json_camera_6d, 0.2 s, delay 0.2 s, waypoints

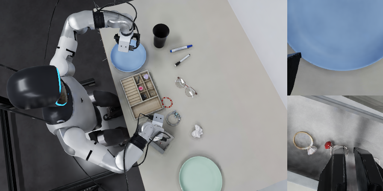R 47 192 877, -2 27 96, 97 24 -4, 9. L -76 -253 897, -1 26 97, -99 -16 3, 83. Camera 913, 0 -26 -97
{"right": {"position": [0.047, 0.192, 0.877], "rotation": [0.243, -0.933, 0.264, 0.970, 0.240, -0.045], "gripper": 0.009}, "left": {"position": [-0.076, -0.253, 0.897], "rotation": [-0.162, 0.953, -0.256, -0.987, -0.159, 0.030], "gripper": 0.083}}

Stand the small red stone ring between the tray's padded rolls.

{"right": {"position": [0.049, 0.186, 0.854], "rotation": [0.228, -0.939, 0.259, 0.974, 0.223, -0.050], "gripper": 0.011}, "left": {"position": [-0.076, -0.252, 0.897], "rotation": [-0.160, 0.951, -0.265, -0.987, -0.157, 0.032], "gripper": 0.083}}
